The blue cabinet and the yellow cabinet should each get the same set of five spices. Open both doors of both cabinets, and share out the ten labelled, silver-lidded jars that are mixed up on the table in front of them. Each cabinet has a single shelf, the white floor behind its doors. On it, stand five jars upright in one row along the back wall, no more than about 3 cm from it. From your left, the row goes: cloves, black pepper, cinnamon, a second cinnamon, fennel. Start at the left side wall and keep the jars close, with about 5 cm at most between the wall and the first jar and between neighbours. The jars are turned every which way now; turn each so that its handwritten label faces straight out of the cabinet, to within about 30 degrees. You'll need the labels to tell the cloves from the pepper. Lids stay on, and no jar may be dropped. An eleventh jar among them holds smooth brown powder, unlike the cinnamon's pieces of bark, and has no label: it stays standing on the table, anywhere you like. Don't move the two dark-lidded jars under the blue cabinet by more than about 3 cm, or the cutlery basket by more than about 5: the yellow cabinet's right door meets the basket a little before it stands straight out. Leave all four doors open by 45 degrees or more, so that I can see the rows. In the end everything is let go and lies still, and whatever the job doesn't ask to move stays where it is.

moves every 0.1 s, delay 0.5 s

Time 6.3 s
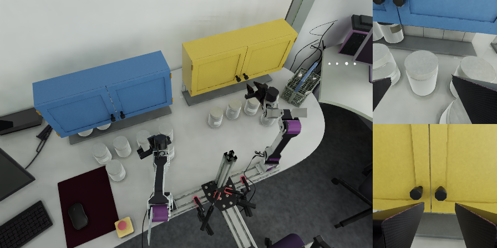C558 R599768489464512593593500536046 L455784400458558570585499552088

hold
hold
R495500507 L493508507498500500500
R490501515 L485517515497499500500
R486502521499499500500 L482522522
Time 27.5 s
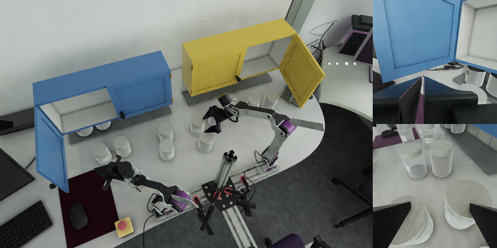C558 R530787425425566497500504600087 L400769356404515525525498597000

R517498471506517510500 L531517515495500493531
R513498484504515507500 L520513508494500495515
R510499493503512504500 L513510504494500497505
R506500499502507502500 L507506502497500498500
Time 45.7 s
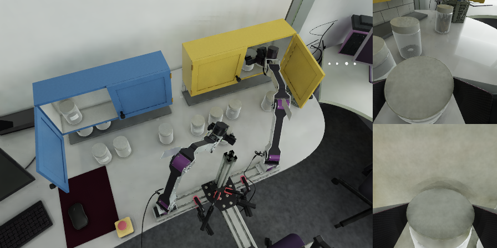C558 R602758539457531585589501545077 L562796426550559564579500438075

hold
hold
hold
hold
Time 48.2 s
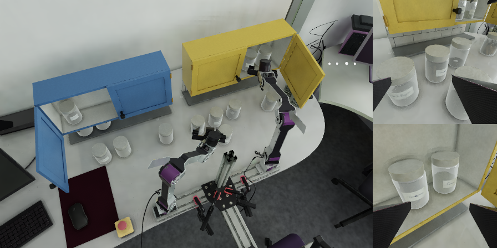C558 R617762508525548584596503470087 L533784421509543590600500490087

R517527474490533507500 L498504499
R514525476491528507500 L500504499
R513522479492523506500 L500503499
R510516483494517505500 L500503498
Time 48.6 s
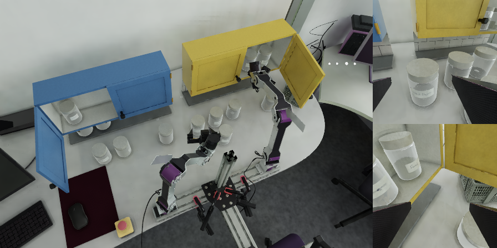C558 R624772495557562554565506425087 L524784421490535593599499511087

R507511487494512503500 L500503499
R504507493496506501500 L500503499
R503504497497502500500 L499502499
R503503499
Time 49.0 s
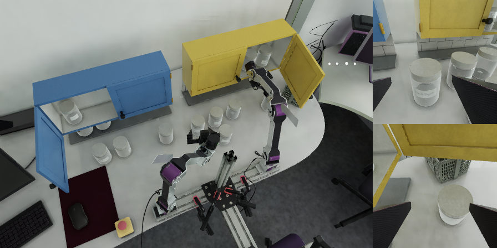C558 R628780485565572524530505405087 L523785421489535593599499512087

R503503499
R503503499
R503503498
R502502499
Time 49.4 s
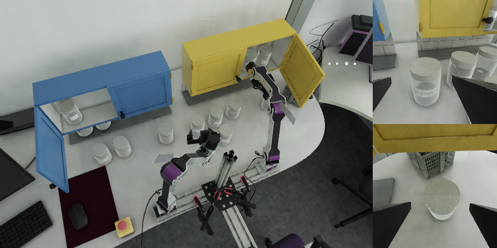C558 R629783482565575515520502402087 L523785421489535593599499512087

hold
hold
hold
hold
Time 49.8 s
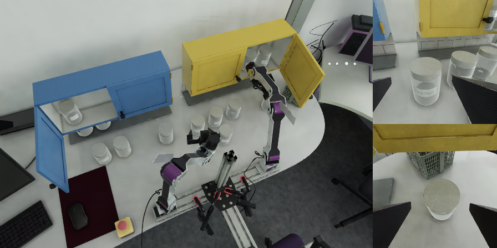C558 R629783482565575514520501402087 L523785421489535593599499512087

hold
R507508499 L498506514
R515516497498500500500 L495512528502499501500
R520523498 L493516537504499501500
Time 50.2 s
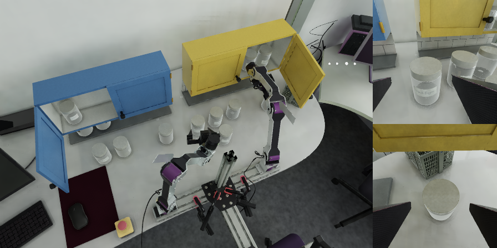C558 R630783482565575513519500402087 L523785421489535593599500512087

R520525500 L493518538504499501500
R517525502 L494518536504499501500
R516524502 L495517536504499500500
R512518503501499500500 L497513529504500500500
R508514503 L499509523504501500500
R503507501 L500504513503501500500
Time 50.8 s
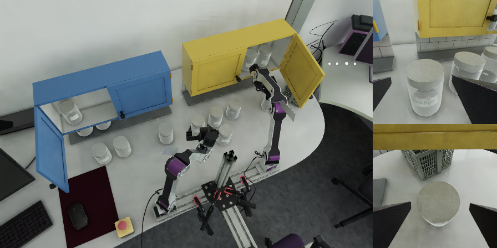C558 R636789482565575512519499402087 L522790431489532594599500512087

R501503500 L499501507
R500502500500500500460 L498498504501500499460
R500502500500500500460 L499497503501500499460
R500502500500500500460 L498497503501499500460
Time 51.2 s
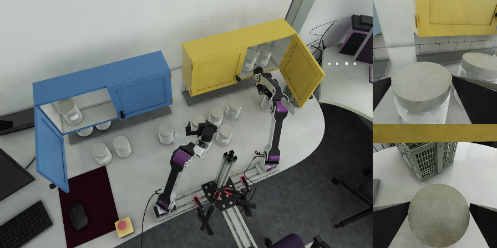C558 R641796483565575513520500402087 L522794441489527596599500511087

R500502499500500500460 L499497503501499500460
R500501499500500500460 L499497503501500499460
L499498502
hold
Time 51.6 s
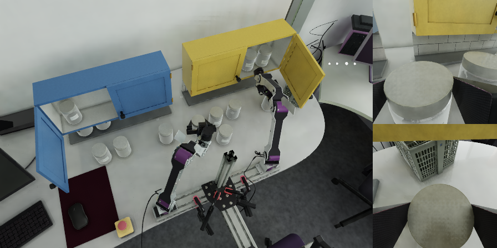C558 R641797483565575513520500402077 L522795442489527596599500511074

hold
hold
hold
hold
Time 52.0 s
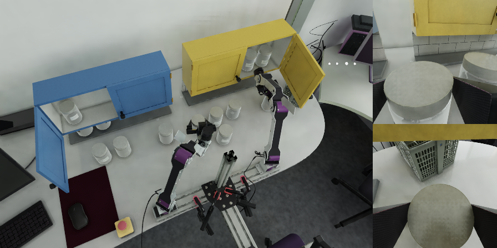C558 R641797483565575513520500402077 L522795443489527596599500511074

hold
R494490497499497500490 L499487499501500500490
R488478493499494500490 L498474498502499499490
R474473484500484500490 L491460491
R463468479503476500490 L484454483501498500490
R456467472504472500490 L475449478
R455467469504470500490 L469448476501497500490
R454467468505469501490 L459452476501496500490
